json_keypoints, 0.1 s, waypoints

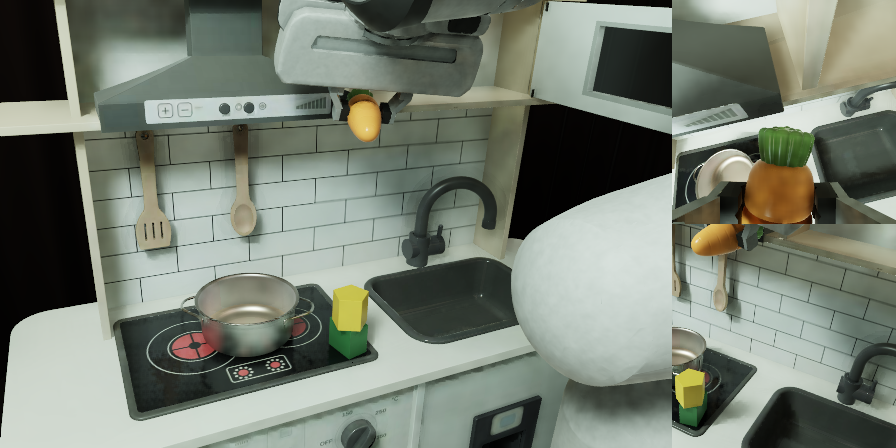R 339 59 274, 41 -3 -91, -22 -97 -7, 37. Camera -196 347 397, 83 -40 -39, -42 -91 4
{"arm": {"points": [289.7, 62.3, 383.6, 345.6, 86.6, 276.4, 333.1, 31.6, 272.3]}}

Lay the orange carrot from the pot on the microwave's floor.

{"arm": {"points": [267.9, 15.4, 395.7, 344.5, 18.0, 299.6, 323.5, -31.5, 296.6]}}
